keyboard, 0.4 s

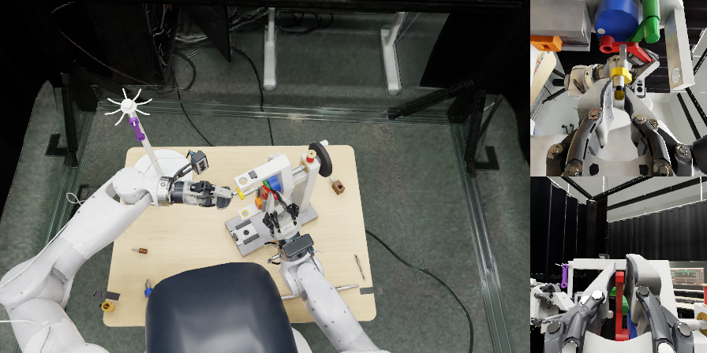R 40 875 389, -32 -75 58, 89 -1 47, 8. L -68 944 415, 100 -1 -6, 0 -100 6, 11. Camera 1255, 2 90 44, 100 -2 0

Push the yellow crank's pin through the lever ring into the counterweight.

R> x8 L> d4 f12 s7 x11
